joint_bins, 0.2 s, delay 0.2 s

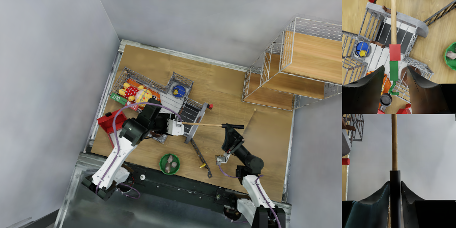R joints 11 80 22 69 -47 -91, 342 -139 238, 52 84 13, -19 -3 98, 18. L joints -21 83 88 -61 32 55, 299 124 252, 26 -68 -69, -96 -16 -21, 39. Camera 172 93 1117, 19 4 -98, 23 -97 0

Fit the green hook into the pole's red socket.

127 128 128 128 126 129 0 130 128 137 111 130 132 124
